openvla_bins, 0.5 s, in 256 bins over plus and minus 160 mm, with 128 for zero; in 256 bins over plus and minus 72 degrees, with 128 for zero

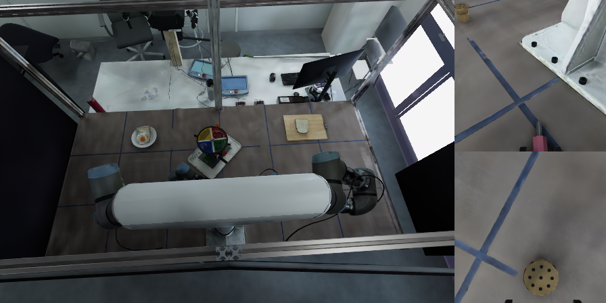R 274 289 1603, 0 42 91, -85 47 -22, 62. L -113 301 1651, 61 63 49, -52 78 -36, 29. Camera 1651, 0 -42 -91

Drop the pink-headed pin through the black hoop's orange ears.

128 128 128 128 128 128 181 130 130 130 128 128 128 61
